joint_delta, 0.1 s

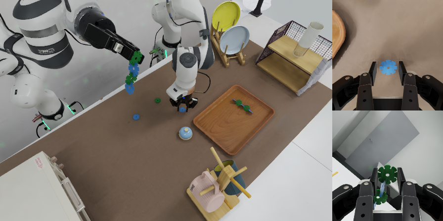R joints 53 -28 -22 -116 -107 147 49, 565 -202 641, 100 5 7, -1 -69 72, 32. L joints -30 12 -13 -126 3 139 9, 450 97 20, 0 -1 -100, -75 -67 1, 42. Camera 877 -376 957, -42 36 -83, 65 76 -1

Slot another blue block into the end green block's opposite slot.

R503491499488503497493468 L501491500483501506500499
